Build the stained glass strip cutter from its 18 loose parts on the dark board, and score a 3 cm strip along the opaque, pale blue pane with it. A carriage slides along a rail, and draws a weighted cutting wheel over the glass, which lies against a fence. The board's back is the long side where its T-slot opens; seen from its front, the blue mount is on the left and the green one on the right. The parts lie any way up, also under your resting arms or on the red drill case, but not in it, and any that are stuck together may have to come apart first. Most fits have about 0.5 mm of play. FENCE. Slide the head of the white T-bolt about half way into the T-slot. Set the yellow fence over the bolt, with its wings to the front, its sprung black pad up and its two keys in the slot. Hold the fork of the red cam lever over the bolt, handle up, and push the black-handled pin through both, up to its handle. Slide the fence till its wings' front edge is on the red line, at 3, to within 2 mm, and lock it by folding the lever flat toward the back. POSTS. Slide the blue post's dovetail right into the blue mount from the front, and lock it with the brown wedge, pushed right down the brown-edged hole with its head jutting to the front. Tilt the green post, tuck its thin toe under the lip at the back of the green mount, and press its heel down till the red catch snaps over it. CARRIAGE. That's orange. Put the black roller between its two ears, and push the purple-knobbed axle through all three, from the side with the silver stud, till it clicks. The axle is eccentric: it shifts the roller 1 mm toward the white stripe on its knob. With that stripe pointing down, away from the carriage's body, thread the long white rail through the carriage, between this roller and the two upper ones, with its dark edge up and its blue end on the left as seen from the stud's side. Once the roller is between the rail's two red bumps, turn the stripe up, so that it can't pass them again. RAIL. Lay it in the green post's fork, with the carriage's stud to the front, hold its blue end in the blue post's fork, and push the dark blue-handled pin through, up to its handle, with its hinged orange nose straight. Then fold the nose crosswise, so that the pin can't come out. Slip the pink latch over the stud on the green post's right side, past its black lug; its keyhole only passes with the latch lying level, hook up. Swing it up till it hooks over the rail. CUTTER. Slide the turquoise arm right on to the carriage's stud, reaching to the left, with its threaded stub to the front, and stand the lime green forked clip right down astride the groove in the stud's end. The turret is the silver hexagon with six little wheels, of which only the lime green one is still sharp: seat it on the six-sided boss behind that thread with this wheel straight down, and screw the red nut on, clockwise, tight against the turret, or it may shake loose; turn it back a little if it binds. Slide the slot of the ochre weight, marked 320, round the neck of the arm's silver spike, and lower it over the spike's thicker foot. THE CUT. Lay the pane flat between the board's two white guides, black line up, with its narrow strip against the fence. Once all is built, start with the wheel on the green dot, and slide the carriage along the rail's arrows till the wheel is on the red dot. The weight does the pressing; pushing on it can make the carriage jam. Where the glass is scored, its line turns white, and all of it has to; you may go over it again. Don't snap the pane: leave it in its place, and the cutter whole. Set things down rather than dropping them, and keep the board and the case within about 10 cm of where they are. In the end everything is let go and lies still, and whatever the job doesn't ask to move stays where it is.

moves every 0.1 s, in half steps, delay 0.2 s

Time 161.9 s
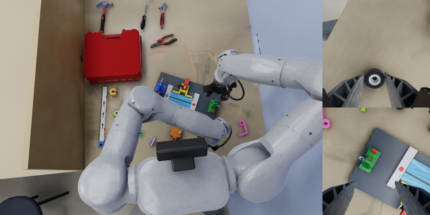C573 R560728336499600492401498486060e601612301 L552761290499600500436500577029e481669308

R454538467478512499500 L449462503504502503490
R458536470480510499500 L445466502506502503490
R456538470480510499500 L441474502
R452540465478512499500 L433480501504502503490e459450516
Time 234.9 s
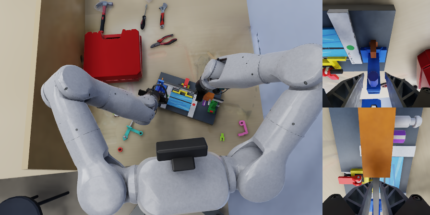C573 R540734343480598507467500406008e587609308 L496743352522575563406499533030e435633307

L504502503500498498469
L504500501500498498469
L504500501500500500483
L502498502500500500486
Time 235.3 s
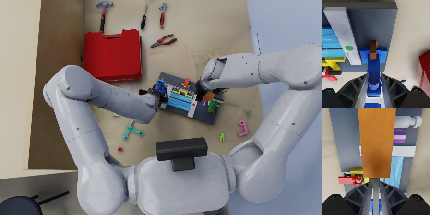C573 R540734343480598507467500406008e587609308 L497744353522575563405500533014e435634308

L502498502500500500486
L502498502500500500486
L502498502
L500500500
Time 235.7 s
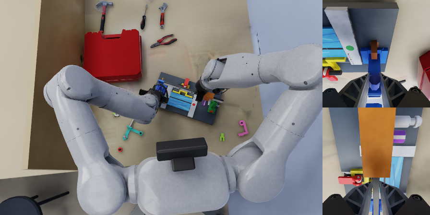C573 R540734343480598507467500406008e587609308 L497744353522575563405500533014e435634308

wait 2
L500500498
L499500494
L497502492
L495502491
L495502491
L495500491
L497500493
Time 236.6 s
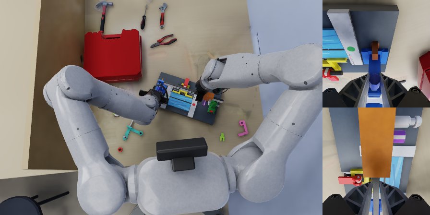C573 R540734343480598507467500406008e587609308 L497744352522574563406500533014e435634308

L496502497
hold
hold
hold
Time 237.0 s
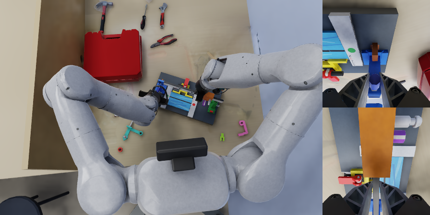C573 R540734343480598507467500406008e587609308 L496744351522575563405500533014e435634308

L499500496
L497500492
L495500489
L493498489
L494498485
L493500481
L493500479
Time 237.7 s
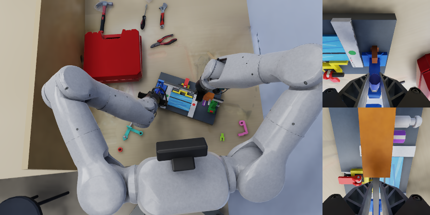C573 R540734343480598507467500406008e587609308 L496744349522575563405500533014e434634307

L493500479
L493500481
L492500485
L494500487
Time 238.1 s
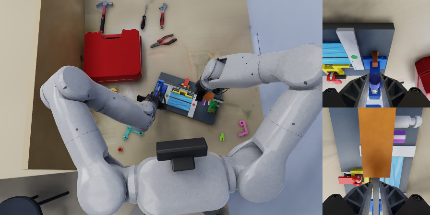C573 R540734343480598507467500406008e587609308 L494744345522575563405500533014e433634307

L496500487
L496500487
L494500487
L495500491
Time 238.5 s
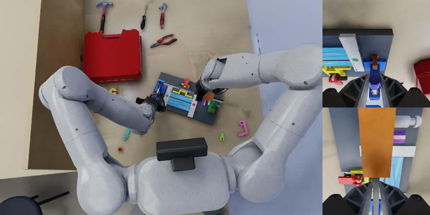C573 R540734343480598507467500406008e587609308 L493744342522575563405500533014e433634307

L497500495
hold
hold
hold
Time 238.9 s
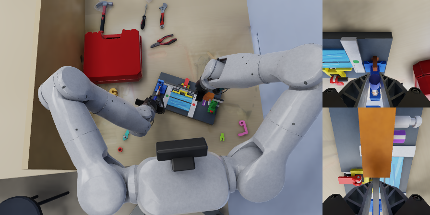C573 R540734343480598507467500406008e587609308 L493744341522575563406500533014e433633306

R500504502
R500510502
R500512502
R500512502
R500510502
R500510502
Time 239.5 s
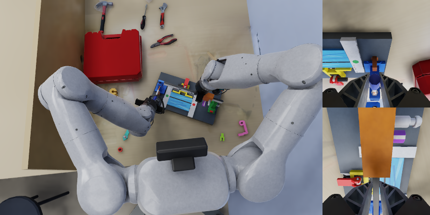C573 R540736343480598507466499406008e587610309 L493744341522575563405500533014e433633306

R498510502
R498510502
R498512502
R498514502
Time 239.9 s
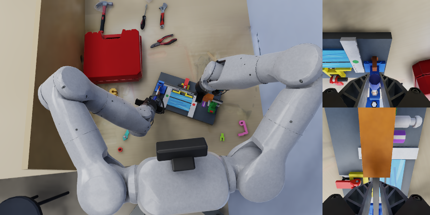C573 R541738343480598507466500406008e587611310 L493744341522575563405500533014e433633306

R498510502
R498508502
R496510501
R496510501
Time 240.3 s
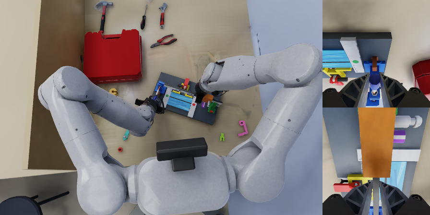C573 R541740343480598506466499406008e587613311 L493744341522575563405500533014e433633306

R496508501
R498506502
R498506502
R498506502
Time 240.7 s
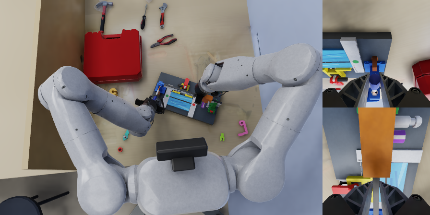C573 R541742343480598507466500406008e586614312 L493744341522575563405500533014e433633306

R498504502
hold
hold
hold
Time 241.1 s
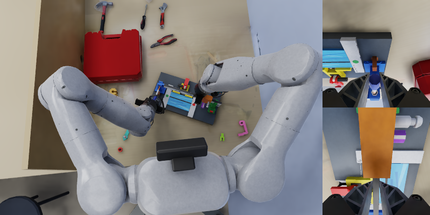C573 R540743343480598507467500406008e586615312 L493744341522575563405500533014e432634306

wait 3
R498498502 L502500502498498498490
R498496502502500502493 L502502502497496493490
L503502505
L503502507
L505500509
L507500509
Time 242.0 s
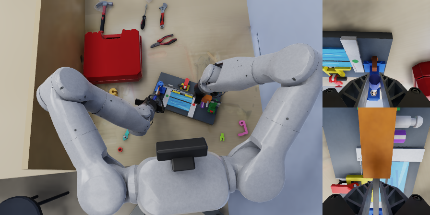C573 R540743344479598507467500406008e586615312 L493744342522575562405503531014e431634306

L505500505
L504500503
hold
hold
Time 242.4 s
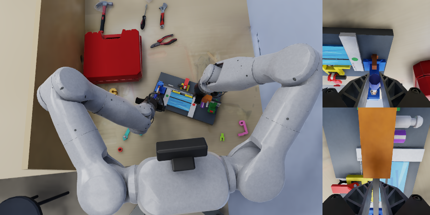C573 R540743344479598507467500406008e586615312 L493744343523575562405503531014e432634306

L503502505
R502500498 L505502509
L507500511
L507500511
L507500509
L505500507
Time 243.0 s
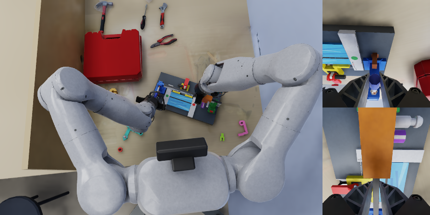C573 R540743344479598507467500406008e586615312 L494744345523575562405503531014e432634306

L505500509
L503500508
L503500508
L505500509
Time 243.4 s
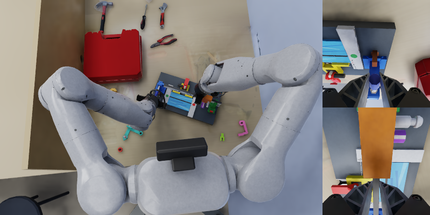C573 R540743344479598507467500406008e586615312 L494744346523575562405503531014e432634306

L505498507
L503498505
L503500505
L501500506
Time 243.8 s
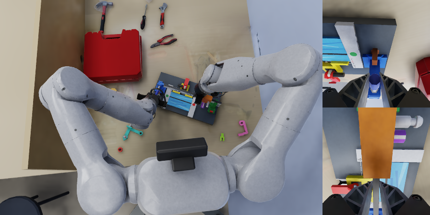C573 R540743344479598507467500406008e586615312 L495744348523575562405503531014e433634306

L501498506
L503496505
L503498507
L503500507
